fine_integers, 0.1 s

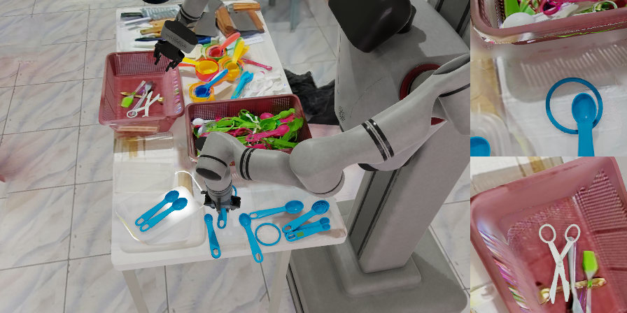R 462 -425 158, 43 -18 -88, 79 -40 47, 31. L 353 45 34, -9 -31 -95, -96 27 0, 15. Camera 446 683 963, -12 -65 -75, -98 18 1
46173,-42459,15783,23061,14378,3949,3094,35337,4450,3449,17325,-22852,2820,1517

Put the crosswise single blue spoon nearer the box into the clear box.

46165,-42458,15800,23062,14371,3925,2986,35301,4855,7458,17307,-22936,2745,0
